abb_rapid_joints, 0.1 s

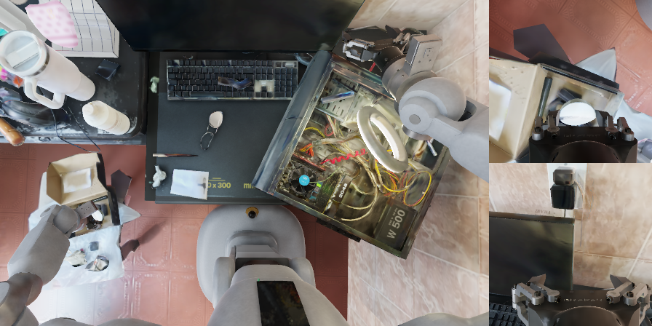R joints -121 -45 67 106 128 -3 29, 657 -221 312, 80 12 -59, 16 -99 1, 102. L joints 77 -24 16 -56 -12 10 31, 135 645 -231, -6 8 -100, -82 -57 0, 59. Camera 295 74 971, 5 -2 -100, 2 -100 2
T_ROB_R: MoveAbsJ [-120.8,-45.2,67.2,105.7,127.8,-3.0,29.3], vmax, fine, tool0;
T_ROB_R: g_MoveTo 101.8;
T_ROB_L: MoveAbsJ [77.1,-24.0,16.2,-56.5,-12.4,9.6,31.5], vmax, fine, tool0;
T_ROB_L: g_MoveTo 59.5;

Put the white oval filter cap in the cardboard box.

T_ROB_L: MoveAbsJ [75.6,-25.9,16.6,-53.6,-11.2,8.7,32.0], vmax, fine, tool0;
T_ROB_L: g_MoveTo 57.2;
